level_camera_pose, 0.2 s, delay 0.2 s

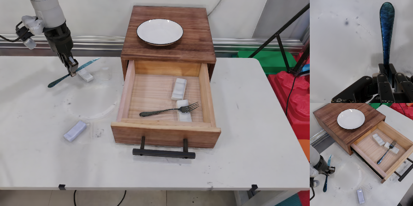R -310 548 607, 0 100 0, -68 -1 74, 11. Camera 622, 1 77 64, 100 -1 0
R423637402500600500432499574011

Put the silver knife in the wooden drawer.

R438620399497600506446493584000
